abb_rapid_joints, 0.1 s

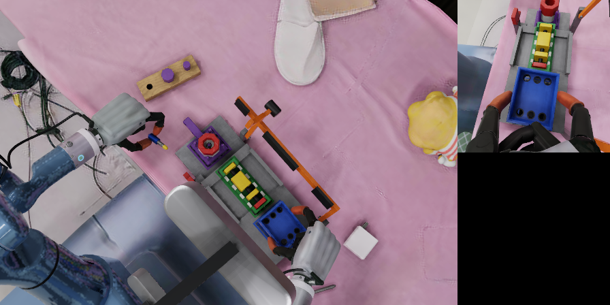R joints 39 -94 12 -111 -39 66 -27, 334 -47 102, -10 55 -83, 99 15 -2, 63, tips 29 91 128, 23 145 141, 4 69 73, -14 77 67, -33 79 67. L joints -1 -89 -2 -96 79 72 17, 261 269 64, 20 -48 -86, 98 15 14, 13, tips -18 98 110, -2 111 145, 7 71 81, 25 77 72, 45 80 77. Camera 223 -9 1374, 10 11 -99, 74 -67 0
T_ROB_R: MoveAbsJ [39.0,-94.2,11.8,-111.1,-39.3,66.3,-26.8], vmax, fine, tool0;
T_ROB_R: g_MoveTo 63.0;
T_ROB_R: Set_thumb [29.1,91.0,127.6];
T_ROB_R: Set_index [22.6,144.5,140.7];
T_ROB_R: Set_middle [3.6,69.1,73.4];
T_ROB_R: Set_ring [-13.6,77.3,67.5];
T_ROB_R: Set_little [-32.5,79.4,67.3];
T_ROB_L: MoveAbsJ [-0.9,-89.4,-1.5,-96.1,78.7,72.5,17.1], vmax, fine, tool0;
T_ROB_L: g_MoveTo 12.7;
T_ROB_L: Set_thumb [-18.3,97.8,109.9];
T_ROB_L: Set_index [-2.2,111.0,145.3];
T_ROB_L: Set_middle [7.0,71.3,80.6];
T_ROB_L: Set_ring [24.7,76.8,71.6];
T_ROB_L: Set_little [45.1,79.6,77.1];

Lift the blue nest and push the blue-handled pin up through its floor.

T_ROB_R: MoveAbsJ [38.4,-86.5,14.2,-116.8,-39.3,61.0,-21.8], vmax, fine, tool0;
T_ROB_R: g_MoveTo 16.7;
T_ROB_L: MoveAbsJ [-2.9,-89.2,-2.6,-99.9,76.7,70.4,15.7], vmax, fine, tool0;
T_ROB_L: g_MoveTo 0.0;
T_ROB_L: Set_thumb [-18.3,97.8,110.0];
